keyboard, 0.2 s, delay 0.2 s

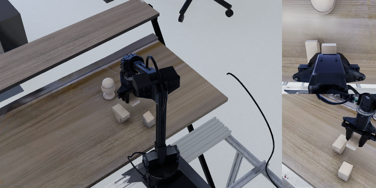R -37 950 869, 0 100 0, 78 0 63, 30. Camera 1032, 0 73 68, 100 0 0

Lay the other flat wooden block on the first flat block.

> a9 f3 s8 k1 x7
